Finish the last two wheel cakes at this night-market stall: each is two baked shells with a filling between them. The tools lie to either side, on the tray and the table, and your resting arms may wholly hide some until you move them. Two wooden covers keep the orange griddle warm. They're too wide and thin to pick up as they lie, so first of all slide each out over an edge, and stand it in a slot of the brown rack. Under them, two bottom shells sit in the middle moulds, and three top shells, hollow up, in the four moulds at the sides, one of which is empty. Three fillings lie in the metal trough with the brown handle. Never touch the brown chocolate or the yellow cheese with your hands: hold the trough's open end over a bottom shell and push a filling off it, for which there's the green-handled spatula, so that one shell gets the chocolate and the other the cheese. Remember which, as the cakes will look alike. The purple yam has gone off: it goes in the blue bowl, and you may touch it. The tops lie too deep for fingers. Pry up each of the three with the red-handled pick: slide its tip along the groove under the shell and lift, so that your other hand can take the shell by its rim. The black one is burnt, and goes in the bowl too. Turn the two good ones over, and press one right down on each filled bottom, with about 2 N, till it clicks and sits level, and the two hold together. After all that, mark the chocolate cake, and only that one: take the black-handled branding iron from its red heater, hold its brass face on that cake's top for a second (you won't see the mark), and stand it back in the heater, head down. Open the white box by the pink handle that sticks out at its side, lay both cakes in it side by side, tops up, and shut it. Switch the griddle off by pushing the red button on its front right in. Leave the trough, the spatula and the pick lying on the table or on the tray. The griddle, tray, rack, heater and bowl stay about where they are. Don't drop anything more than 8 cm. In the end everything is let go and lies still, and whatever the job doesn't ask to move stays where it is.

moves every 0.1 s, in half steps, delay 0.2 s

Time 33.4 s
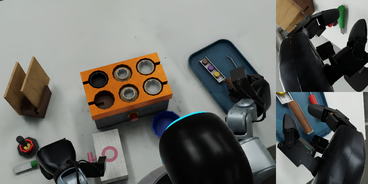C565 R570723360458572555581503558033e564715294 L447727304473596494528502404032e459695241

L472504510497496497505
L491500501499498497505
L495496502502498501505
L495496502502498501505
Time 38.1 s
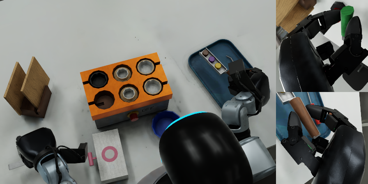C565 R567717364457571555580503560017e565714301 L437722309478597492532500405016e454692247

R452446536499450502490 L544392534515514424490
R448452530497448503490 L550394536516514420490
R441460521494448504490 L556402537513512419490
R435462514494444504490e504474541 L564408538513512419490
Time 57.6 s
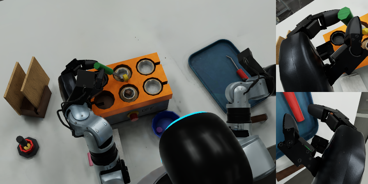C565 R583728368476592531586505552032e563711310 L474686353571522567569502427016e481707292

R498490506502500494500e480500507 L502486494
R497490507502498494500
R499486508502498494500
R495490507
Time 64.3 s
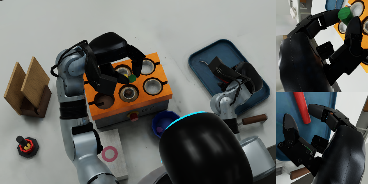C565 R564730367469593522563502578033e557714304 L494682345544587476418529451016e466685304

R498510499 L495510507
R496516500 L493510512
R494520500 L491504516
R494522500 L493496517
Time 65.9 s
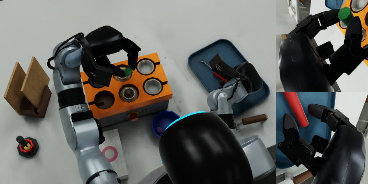C565 R567733370473593524569501573033e555714307 L492682351544586475418528450016e467677307

R504502510 L474480478
R500502506 L478486480
R496502505 L477492482
R494502504 L478496484
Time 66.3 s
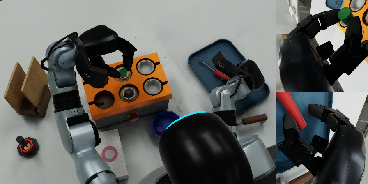C565 R569733372473593524569501573033e556713308 L489678348543587476418527450016e465678306

R494500504 L481498488
R495500502 L483500489
R495500502 L482500490e481494488
L485500489e479494487
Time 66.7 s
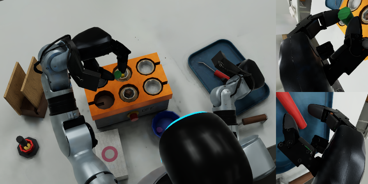C565 R569733372473593524569501573033e556713309 L485677345543587476418527450016e463678304

L487500490
L496502494
L494502498
L496504500
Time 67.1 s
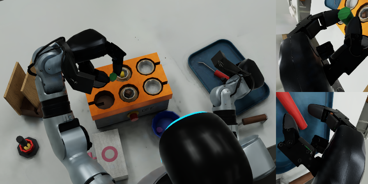C565 R569733373472593524568502573033e556713309 L483676343543587476418527450016e461677303

L496504500
L496504500
L496504498
L496504498
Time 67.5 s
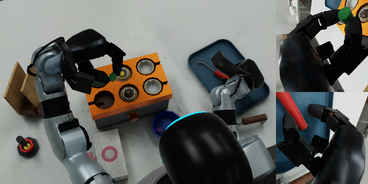C565 R569733373472593524568502573033e556713309 L483676343544587476418528450016e461677302

hold
hold
hold
R500500496500496500500 L486510487502490510490
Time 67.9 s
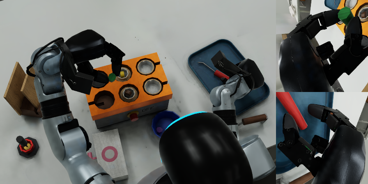C565 R569733373472593524568502573033e556713309 L483676343544587476418527450016e460678301

R499500493500492500500 L470518474506480518490
R497500488500484500500 L447532451510462533490
R495498487500478500500 L433542437514452543490
R493508491502482501496 L424546429520444550490
R493516497502490501500 L426546429524444551490
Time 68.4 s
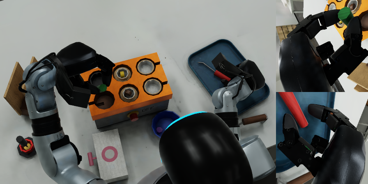C565 R569734371471593522564503576033e557713307 L475682337536592483424518438016e454683292

R496514500502496501467 L424548433524444551490
R501510498500498500469 L421550436524444551490
R502508496498500499480 L415552438526444552490e523530377
R504506495498502499488 L411554439526442552490e543534383
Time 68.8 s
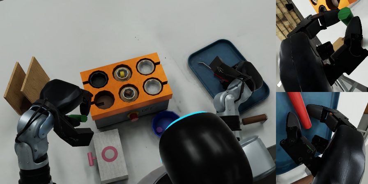C565 R567735371469593521558502581019e558714305 L462694322510599498444504417016e449691268

R504502495498502499488 L409556438523444553490
R502496494498502499488 L408558440522444555490
R502480494 L409566438518446555490
R503464497 L409572433516446555490
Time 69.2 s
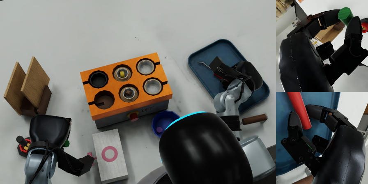C565 R567735371469593520558502581016e558714305 L449707310483598508473503404016e458698248

R504444500 L421576441510456548490
R502434501 L434580446504464541490
R502452501 L458570465498478525490
R503476499 L480560476495490513490
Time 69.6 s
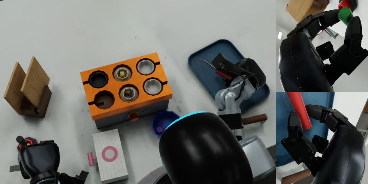C565 R568729370468593519559503581016e560713307 L436720301456589510500512401016e474706240

R501494498 L491546485495496507490
R502494501 L495542487496498505490
R504496502 L497538488494498504490
R504496502 L497536488495498502490
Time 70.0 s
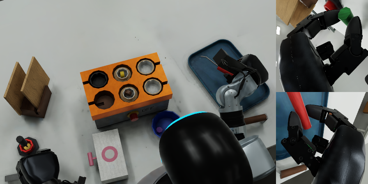C565 R567725370468593519559503581016e561712308 L432729299449586508506513401016e479708240

R502496501 L498524488
R502496501 L498516488
L501512487495498502524
L501510487495498502524
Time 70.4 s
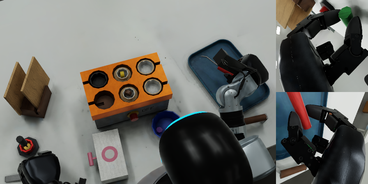C565 R568725370469593520559502581016e561712308 L432733299449585508506513401016e480709240

L500508489495498502519
L498506488495498502513
L499504491496498500510
L500502494497498501508
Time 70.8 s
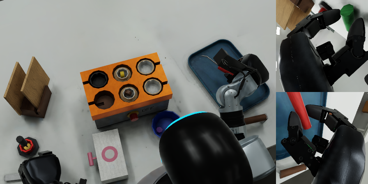C565 R568725371469593520559502580016e561712308 L432734298448585507506512401026e480709240

L500502496498498499507
L501500498500500500506
L500500500500500500505
L500500500500500500505
